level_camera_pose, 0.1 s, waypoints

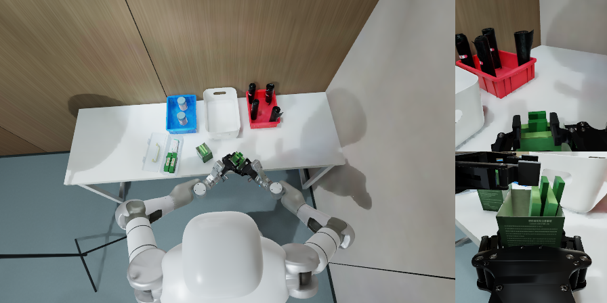R 48 1234 449, -69 26 67, 70 0 72, 65. L 26 1159 459, 69 7 72, 72 1 -69, 34. Camera 1286, -1 92 39, 100 1 0
R512808362431526567570500572065 L507790365569507572572501431034

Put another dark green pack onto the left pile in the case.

R512808362431526567570500572062 L508791365569507572572500431033
